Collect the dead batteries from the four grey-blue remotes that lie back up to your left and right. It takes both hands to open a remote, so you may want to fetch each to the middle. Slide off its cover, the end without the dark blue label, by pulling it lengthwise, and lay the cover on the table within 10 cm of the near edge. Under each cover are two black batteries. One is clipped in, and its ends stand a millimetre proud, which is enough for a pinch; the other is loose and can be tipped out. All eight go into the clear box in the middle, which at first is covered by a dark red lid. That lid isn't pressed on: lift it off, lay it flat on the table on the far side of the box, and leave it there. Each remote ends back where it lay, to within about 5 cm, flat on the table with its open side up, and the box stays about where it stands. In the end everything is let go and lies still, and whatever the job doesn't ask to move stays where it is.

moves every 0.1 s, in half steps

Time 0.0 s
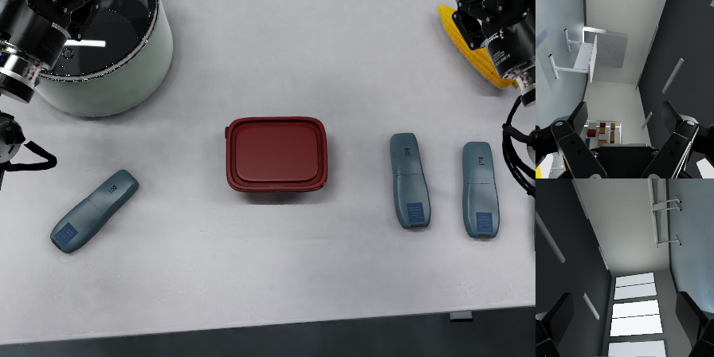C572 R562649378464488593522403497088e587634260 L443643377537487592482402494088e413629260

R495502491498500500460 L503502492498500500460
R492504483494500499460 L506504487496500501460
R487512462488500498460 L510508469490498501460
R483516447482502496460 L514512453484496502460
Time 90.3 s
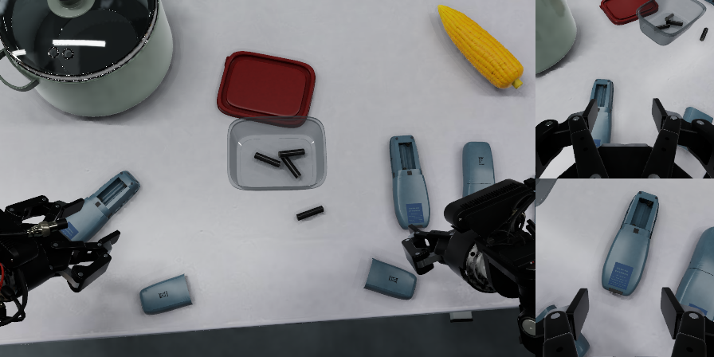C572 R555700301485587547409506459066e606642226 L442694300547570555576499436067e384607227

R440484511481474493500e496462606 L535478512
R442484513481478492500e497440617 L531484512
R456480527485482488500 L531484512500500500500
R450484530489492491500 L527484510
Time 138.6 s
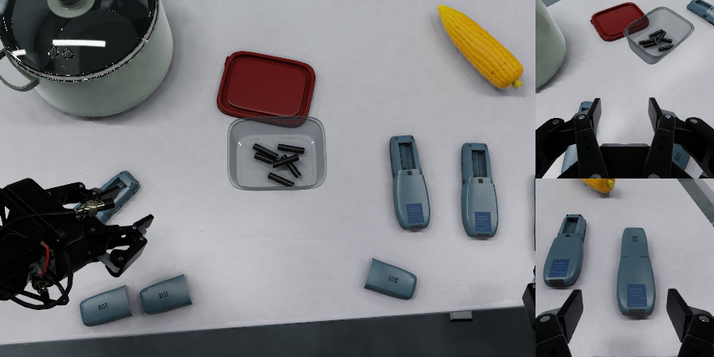C572 R602700287505557582400501506075e622611209 L454688303545571554577500436059e399587257

R511510491e495510475
R510516483
R508512487
R509506493
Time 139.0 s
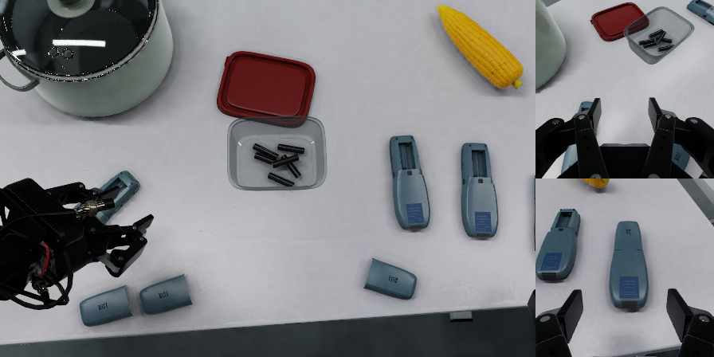C572 R604702284506557582400500507075e622612206 L454688303545571554577500436059e399587257

R509508493
R505506495e494508481
Re496508481
R497506494
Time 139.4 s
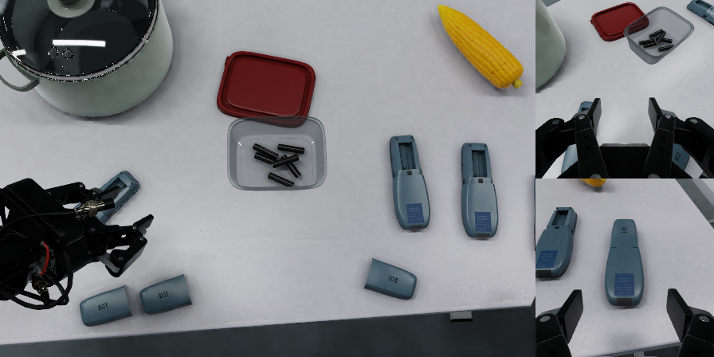C572 R605703284506557582400500507075e621613204 L454688303545571554577500436059e399587257

hold
hold
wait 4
R501508510
R503516523
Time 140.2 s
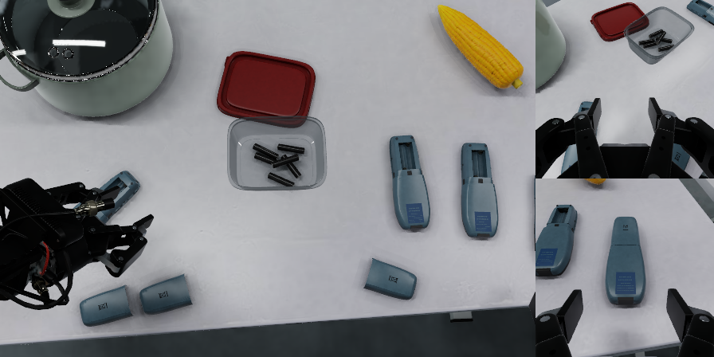C572 R605705285505557582400500506075e621615204 L454688303545571554577500436059e399587257

R503524537
R501526540
R499522536
R499512524
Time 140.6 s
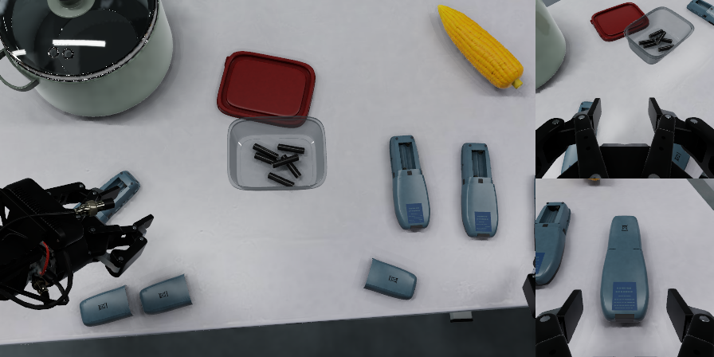C572 R605709291505557582400500507075e619621206 L454688303545571554577500436059e399587257

R499510520e490524497
R500512518e490524497
R498516512
R498512512
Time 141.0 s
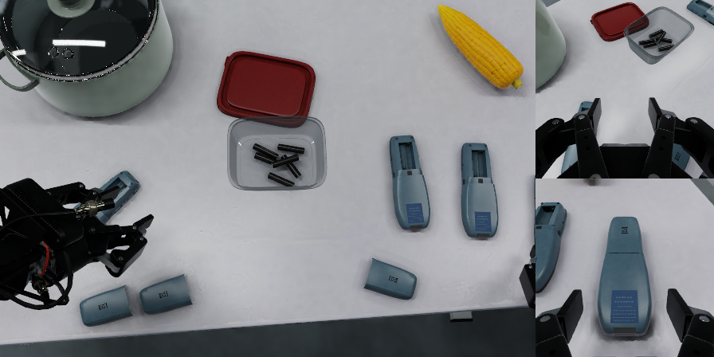C572 R606711295506557582400500507075e618625206 L454688303545571554577500436059e399587257

R498508512
R500510512
R500510512
R499508510
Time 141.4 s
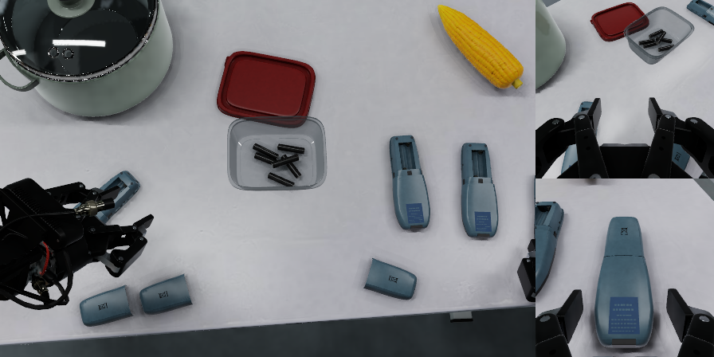C572 R606713297506557582400500507075e617627207 L454688303545571554577500436059e399587257

R498504504
hold
hold
hold
R500500500498500500460
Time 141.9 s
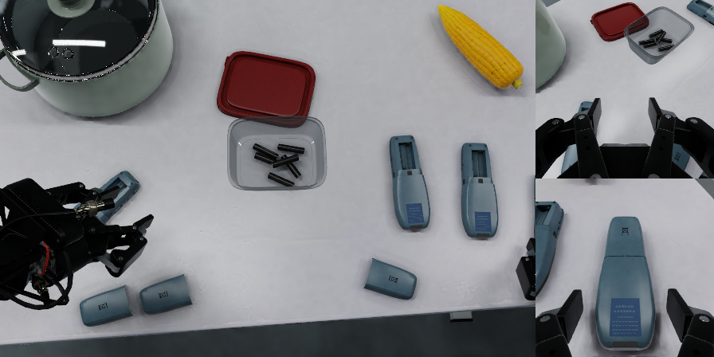C572 R606714297506557582400500507069e617628207 L454688303545571554577500436059e399587257

R500500500498500500460
R500498500500500500460
R502500500500500500460
R502500500500500500460
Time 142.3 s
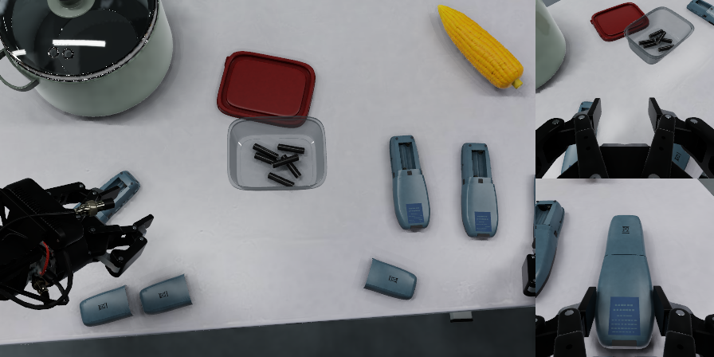C572 R605714297505557582400500507052e617628208 L454688303545571554577500436059e399587257

R502500500500500498460
R500492498 L502500498502504502500
R499484496 L502502498502506502500
R499470490 L502502498500506502500
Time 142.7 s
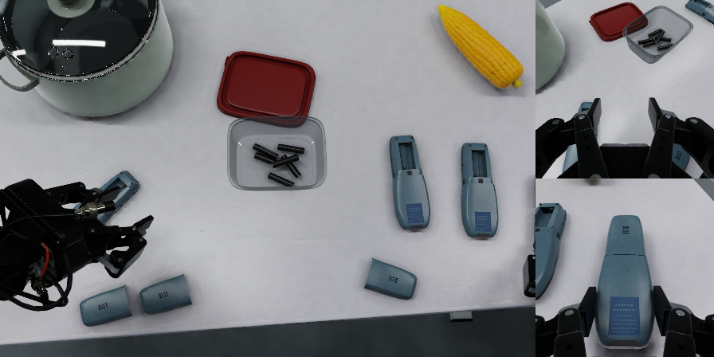C572 R605711297506557582400500507052e618626207 L454689303546571554576501435059e399587257

R502458486 L504502499499506504500
R490458485500494500490 L508502499499512506500
R476464485500486500490 L512504500497516508500
R453478490500476500490 L510506499499518508500
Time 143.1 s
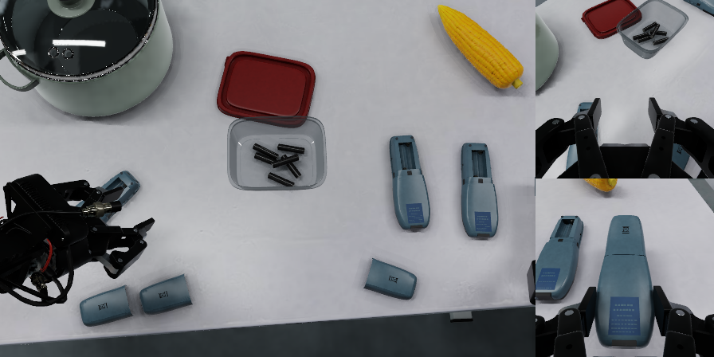C572 R601704294500557582400500500052e620618206 L455689303547574549571503429059e400586258

R438488494500468498490 L510504499499518508500
R430494495500466500490 L510506497499518508500
R428494499500466500490 L512504500499518508500
R456496500500478500490 L508504499499512506500
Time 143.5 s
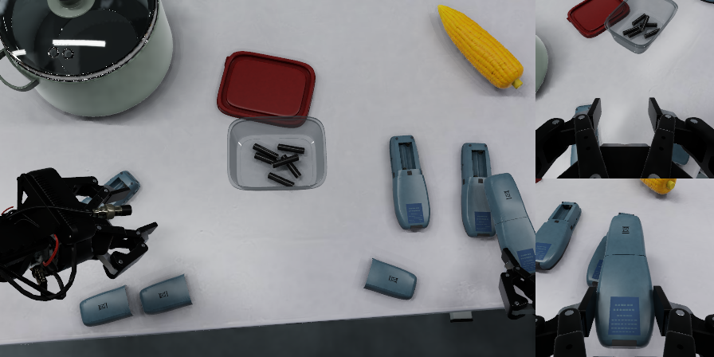C572 R588703293481558579403500477052e621617207 L456690302548577543563505422059e402585260

R455494502502478500490 L510504501499514506500
R439496500502470498490 L510506497499518508500
R455498502500480500490 L508502499499512506500
R451496502500480502490 L508504499499512506500
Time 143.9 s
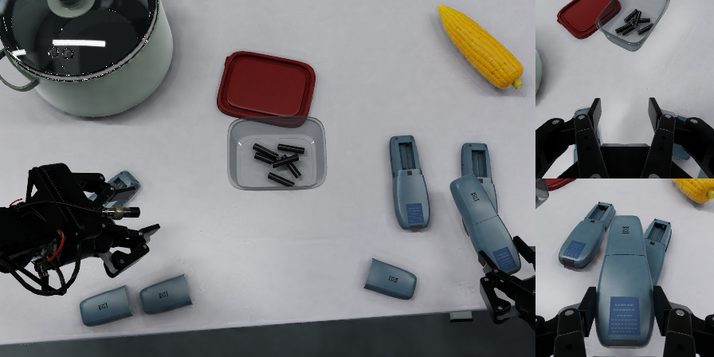C572 R578703292469558575408500461052e621617209 L457691302548579539556506417059e404584261

R434496500500470500490 L510506497499516508500
R449496502502478500490 L508504499499512506500
R451494504504478502490 L508504499499514506500
R434498498502468502490 L508506497499518508500
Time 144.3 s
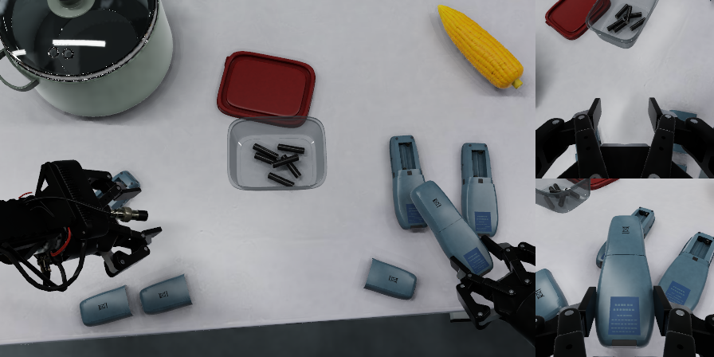C572 R567702291454558568417500444052e620619212 L458692302548581533548508413059e406583263

R451498502500478500490 L508502499499512506500
R451494506502480500490 L510504499499512506500
R434496500502470500490 L510506497499516508500
R449494502502478502490 L508504499499512506500
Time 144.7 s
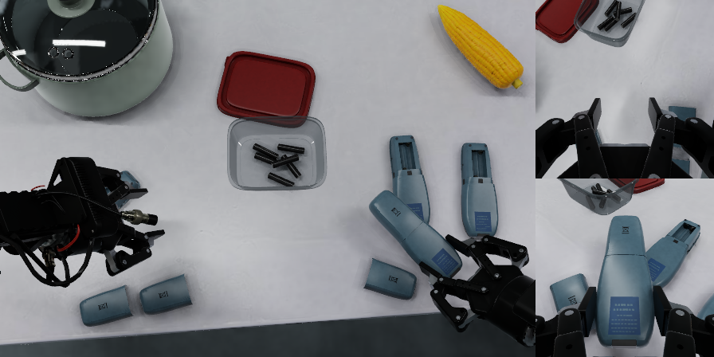C572 R556702291443558559429500430052e619622216 L459693301547583529540509409059e409583265

R451494506502480502490 L508504499499514506500
R436500500500472500490 L510506497499518508500
R451496504502482502490 L510504499499512506500
R453494504502488502490e494508531 L512504498499512506500
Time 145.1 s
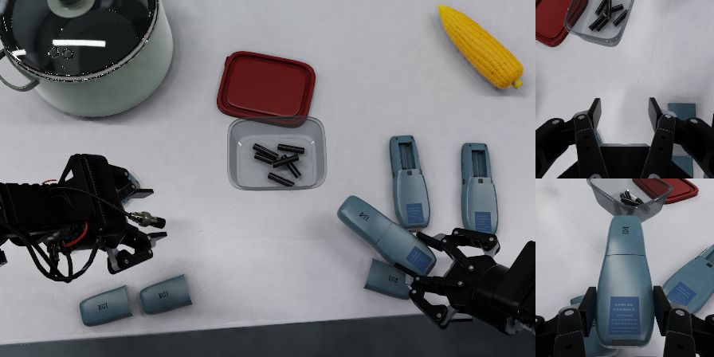C572 R546702290435558550439500421052e618625220 L461694301546586524532509406059e412582267

R440502496500482500490e489510539 L515504496499516508500
R427496503504482501490 L519504496499520510500
R429496505504486502490 L519504496499520510500
R430500497502488502490 L521504497499520508500
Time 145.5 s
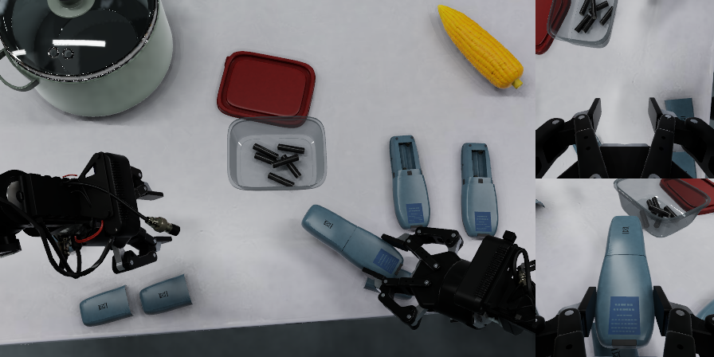C572 R534703289431558543448501415052e615628227 L463695300543589518521509403059e416581269

R432502497500490502490 L523506497499520508500
R436502496500490502490e481514540 L523506497499520510500
R438500498502490502490e481510542 L525504497499520510500
R443496505504492502490 L525504497499520508500
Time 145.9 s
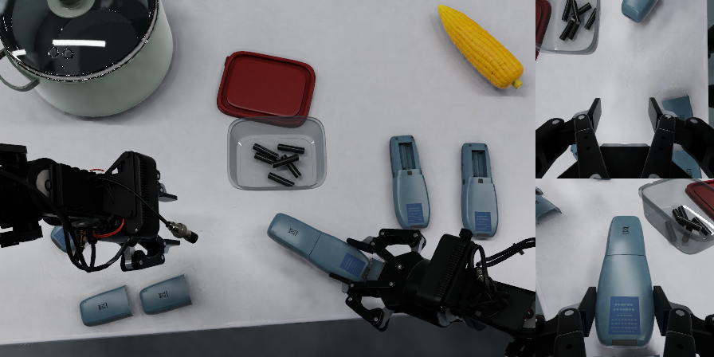C572 R523704288428558538453500412052e611632233 L467696299539591511508509401059e422581272

R443498501502494502490 L523506495499522508500
R448502495500494500490 L521506495499520510500
R450500496502492502490e477506537 L523504497499520510500
R452502498502492502490e479502540 L525504497499520508500
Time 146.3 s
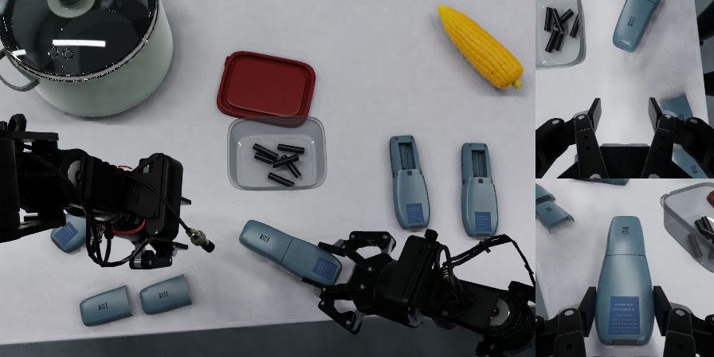C572 R513706287426558535457500410052e607635238 L470697298535594505495507400059e428581274

R457500505502494500490 L523506497499520508500
R457504503502494500490 L527508493498524512500
R462508497 L531512494498528514500
R466508498500496502490 L533518492498526512500
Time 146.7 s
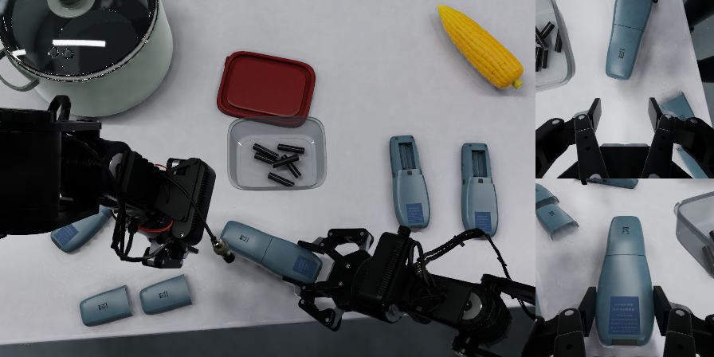C572 R506707287425558533460500408052e603637242 L475699297527596499479504402059e436583276

R466508496e478500531 L529526492499522510500
R474512499500496500490e480496532 L528530489497518508500e529532510
R481510506 L526530489497516508500e523532507
R488512502 L521528491499512504500
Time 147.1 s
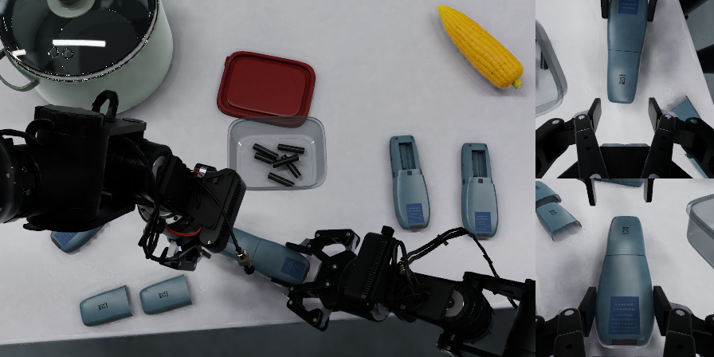C572 R503710287425558531462500408052e600638246 L480704296522597495468502405059e442588278

R490516497 L515528492500508502500
R492514497 L511526493500506502500
R492512497e490496517 L511524493500506502500
R492506497e491490521 L507516493
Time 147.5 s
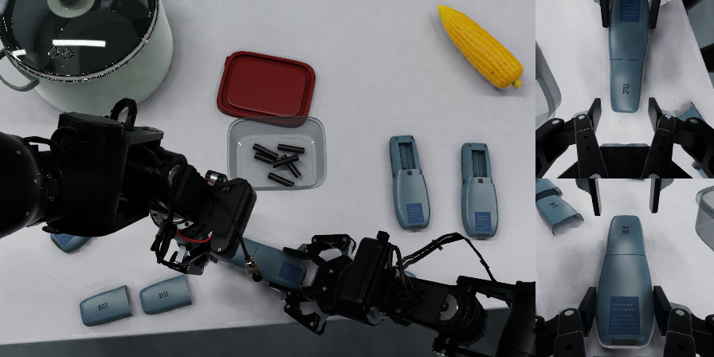C572 R502713286425558531462500408052e598638247 L481709295521598494465501406059e444592279

R495500505 L505514495e494520501
R496500503 L506516497e492522501
R494502501 L506512497498502500500
R494502499 L502508500
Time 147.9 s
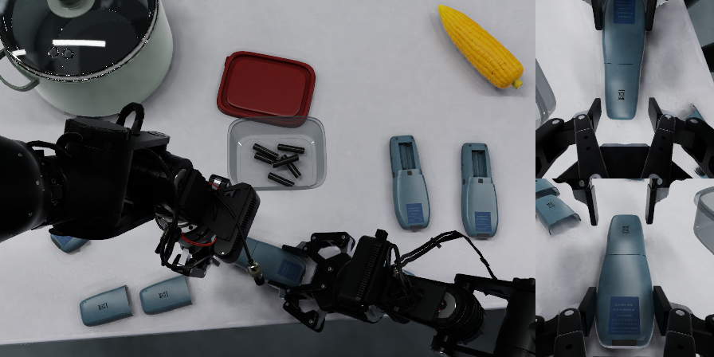C572 R502713287425558531462500408052e597638249 L482711295520598493465501407059e444595279

R496504499 L504506499
R496504498e495494511 L507508495
R496502498e494492513 L507510495
L507510495500504502500e494516499
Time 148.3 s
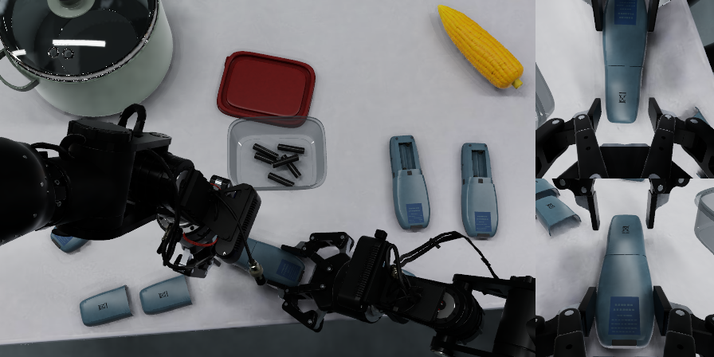C572 R501713287424557531462500408052e597637250 L482713294519598493464500407059e444596279

L506508497e494516499
L506504499
hold
hold
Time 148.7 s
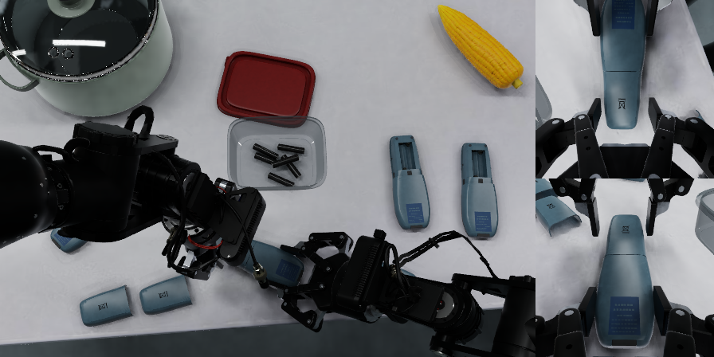C572 R501713287424558531462500408052e596637250 L483714294519598492463500407059e443598279

hold
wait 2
L500500500500500500460
L500500500500500500460
L500500500500500500460
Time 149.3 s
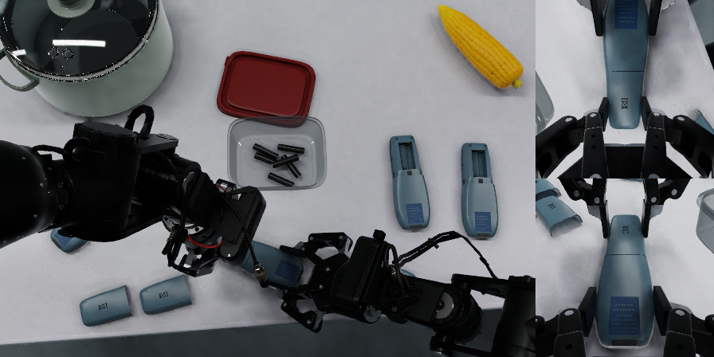C572 R501713287424557531462500407052e596637251 L483714294519598493463501407041e443598279

L498500498500500500460
L498500498500500500460
L498500498500502500460
L490500503
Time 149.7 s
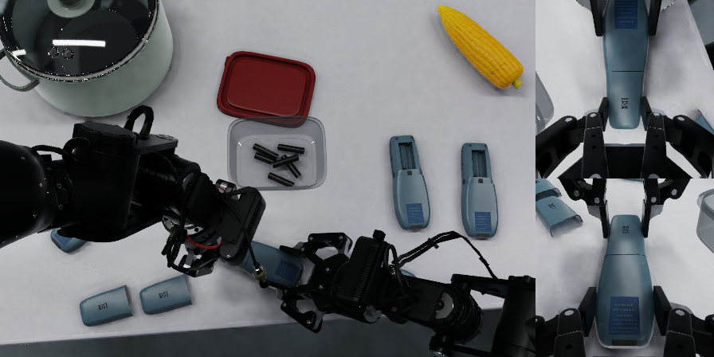C572 R501713287424557531462500407052e596637251 L483713294519598493462501407041e443598279

L479500505
R504502502 L462494515
R506502503 L447486523
R505502505 L437476516502492502490
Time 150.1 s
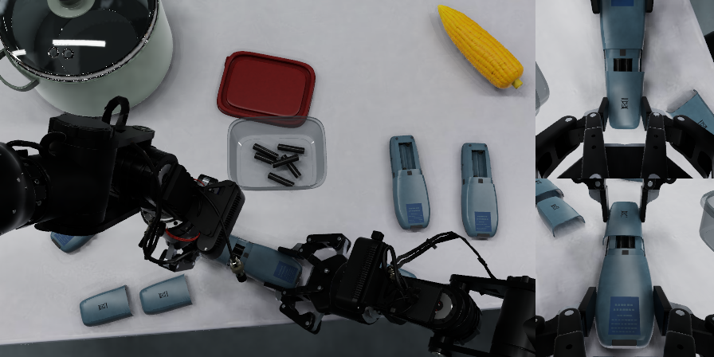C572 R500713286424557530463500407052e596637251 L476712296519598492463500407041e439596279

R505502505 L437470502502486500490
R505502505 L458480499500490500490
R505502505 L455492490500486500490
R505502505 L446498481502480498490
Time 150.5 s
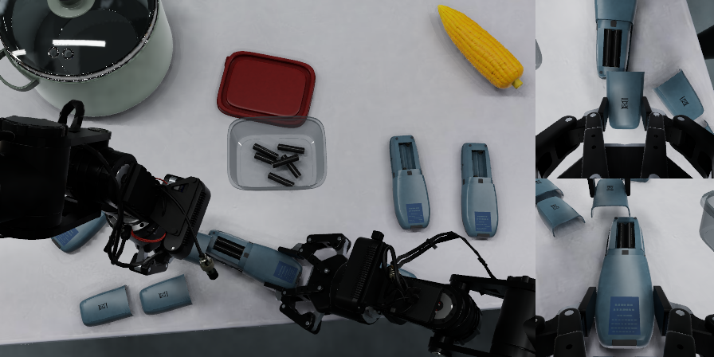C572 R500713286424557530463500407052e596637251 L466709294520598494471500404041e431592277

R505502505 L431500473502476500490
R505502505 L458498485500484500490
R505502505 L458498485500484500490
R506502503 L444500479502480500490
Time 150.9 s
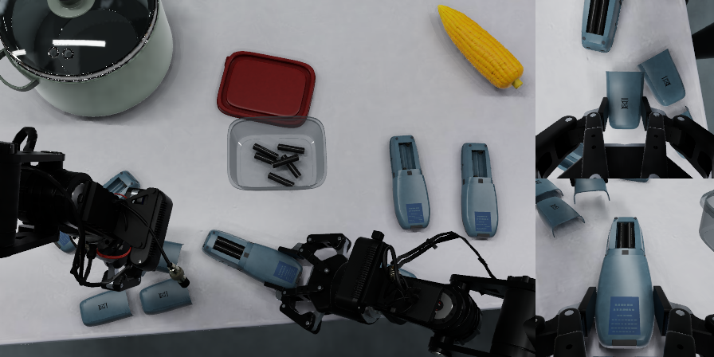C572 R500713286424557531463500407052e596637251 L455709289520598497484500401041e422589274

R506502503 L429500471500476500490
R504502502 L458500483500484500490
R504502502 L458500485500484500490
R504502502 L446500479500480500490
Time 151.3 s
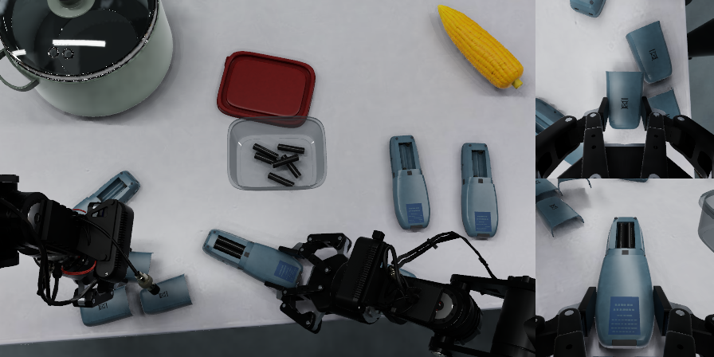C572 R500713286424557531462500407052e596637251 L445709285520598499496500400041e414588270

R504502502 L431502471500476500490
R504502502 L458500483502486498490
R504502502 L458500483502486500490
R504502502 L446500477502480500490
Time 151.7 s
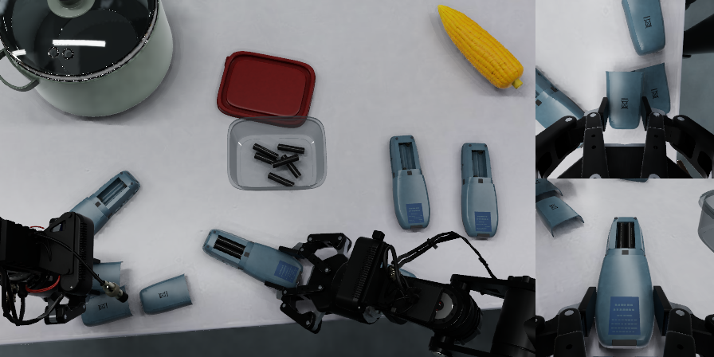C572 R500713286424557531462500407052e596637251 L435709280520598502509501400041e407587265

R504502502 L431500469500476500490
R504502502 L458500483500484498490
R504502502 L461502487500486500490
L457502486502484500490
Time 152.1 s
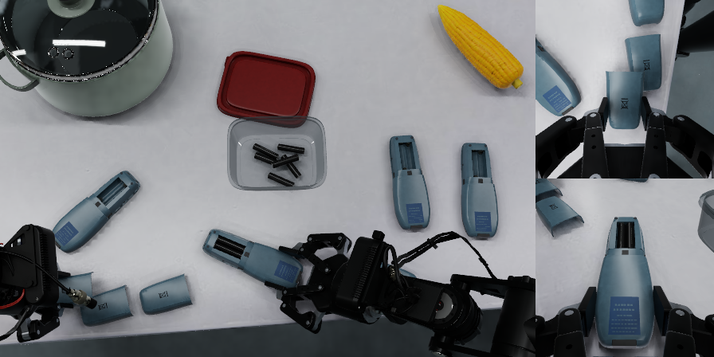C572 R500713286424557531462500407052e596637251 L425709276520598504520500402041e401586259

R504502502 L452504484502484500490
L462502485500488500490
L469502490500490500490
L480510495502492500490
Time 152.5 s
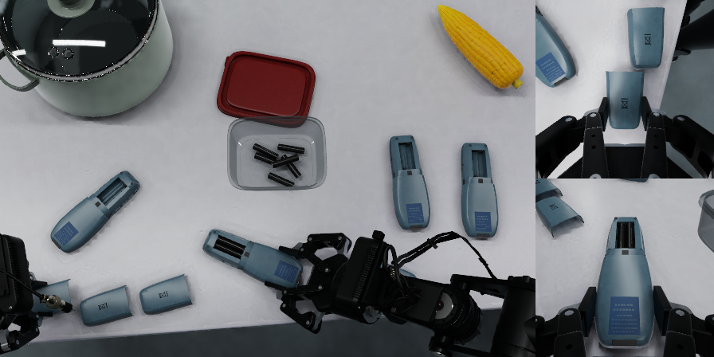C572 R500713286424557531462500407052e596637251 L419710273520598506528500404041e398586255

L488516498
L492516499
L496514503
L498514504500498500490
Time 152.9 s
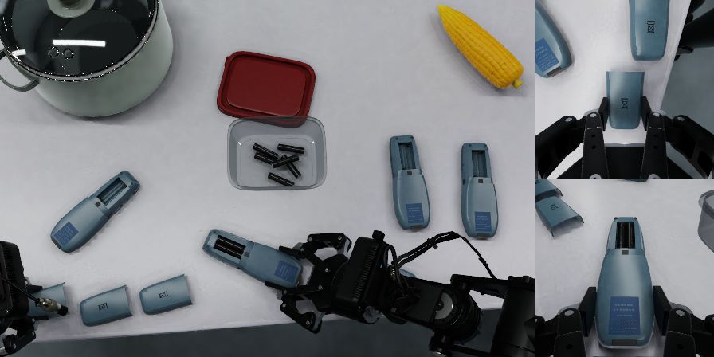C572 R500713286424557531462500407052e596637251 L416713272519598506530500405041e397589255

L499514504
L500512502
L502508502
L503502504
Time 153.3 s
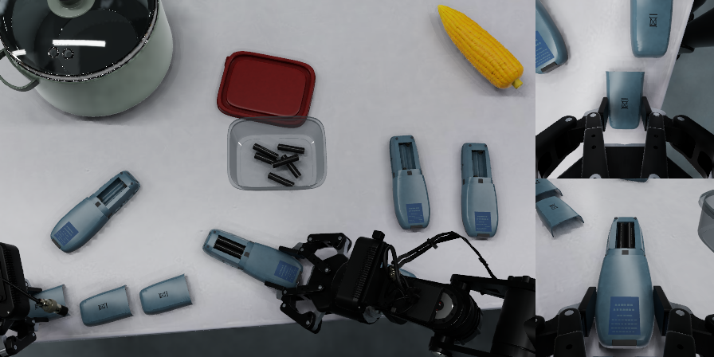C572 R500713286424557531462500407052e596637251 L416715271519598506531500405041e397590256

L503500506
L503500506
L503500506
L503500506
L503500504
L501500504
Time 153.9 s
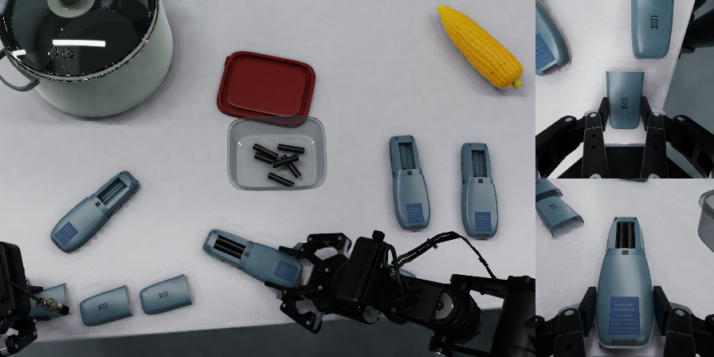C572 R500713286424557531462500407052e596637251 L416715272519598506531500405041e398590256

hold
hold
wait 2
L500500500500500500514
L500498500500500500511
